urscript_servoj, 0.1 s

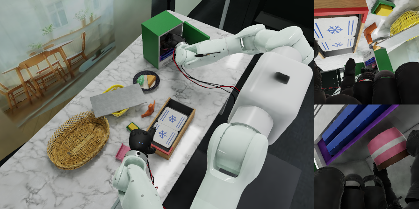R joints -50 -44 20 -77 50 37 -69, 583 -378 123, 87 17 -47, -21 98 -4, 48, tips -8 -112 203, -4 -172 194, -9 -130 105, 7 -131 92, 23 -123 99. L joints 107 -14 -72 -110 66 -28 30, 306 183 152, -5 -40 -91, 63 -72 29, 58, tips -44 110 208, -44 184 193, -21 130 100, -12 126 86, 11 123 92. Camera 24 545 1079, 32 -48 -82, -83 -55 0
servoj([-0.8713, -0.7666, 0.3446, -1.3510, 0.8708, 0.6490, -1.2060]) # right
rq_move(123) # right
set_thumb([-0.008, -0.112, 0.203]) # right
set_index([-0.004, -0.172, 0.194]) # right
set_middle([-0.009, -0.130, 0.105]) # right
set_ring([0.007, -0.131, 0.092]) # right
set_little([0.023, -0.123, 0.099]) # right
servoj([1.8724, -0.2484, -1.2538, -1.9260, 1.1569, -0.4899, 0.5231]) # left
rq_move(98) # left
set_thumb([-0.044, 0.110, 0.208]) # left
set_index([-0.044, 0.184, 0.193]) # left
set_middle([-0.021, 0.130, 0.100]) # left
set_ring([-0.012, 0.126, 0.086]) # left
set_little([0.011, 0.123, 0.092]) # left

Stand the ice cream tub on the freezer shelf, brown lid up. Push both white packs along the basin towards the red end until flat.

servoj([-0.8603, -0.7840, 0.3462, -1.3211, 0.8693, 0.6479, -1.1977]) # right
rq_move(179) # right
servoj([1.9063, -0.2023, -1.2699, -1.9137, 1.1445, -0.4831, 0.5621]) # left
rq_move(95) # left
set_thumb([-0.044, 0.111, 0.208]) # left
